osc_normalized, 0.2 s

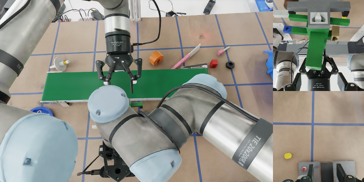R 209 39 208, -27 -1 -96, -3 100 0, 42. L 400 44 312, -88 -1 -47, 1 -100 -1, 64. Camera 179 -22 807, 41 3 -91, -2 -100 -5

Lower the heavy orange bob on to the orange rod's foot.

[0.000, 0.000, 0.000, 0.000, 0.000, 0.000, 0.04, 0.028, 0.068, 0.121, -0.229, -0.241, -0.055, -0.47]
